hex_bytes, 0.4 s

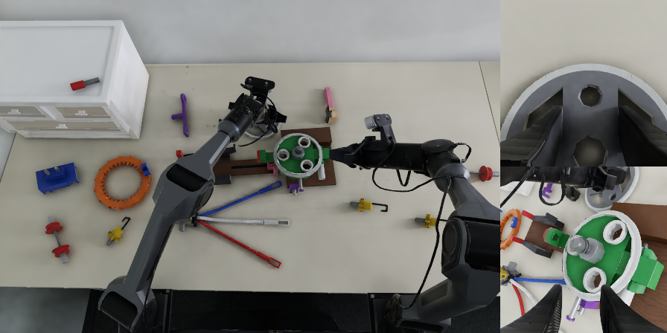R 175 828 362, -77 56 31, 64 66 39, 26. L -6 975 562, 14 88 46, 96 0 -29, 38. Camera 989, -4 93 37, 100 4 0

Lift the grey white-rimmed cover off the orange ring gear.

800800800800800800BA17FF7FB80080A80F7F47F8
